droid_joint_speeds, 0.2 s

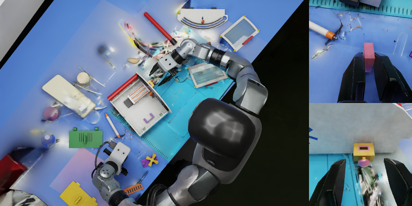R joints -30 -36 13 20 12 -2 65, 290 -102 45, 27 83 -49, 95 -31 1, 44. L joints -53 78 -69 16 -35 -14 -58, 238 185 30, -1 -60 -80, -100 1 0, 11. Camera 130 154 1206, 10 -15 -98, -84 -55 0

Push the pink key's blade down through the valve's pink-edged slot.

[0.00, 0.00, 0.00, 0.00, 0.00, 0.00, 0.00, 0.45, -0.04, 0.11, 0.03, -0.06, -0.06, 0.02, -0.08, 1.00]
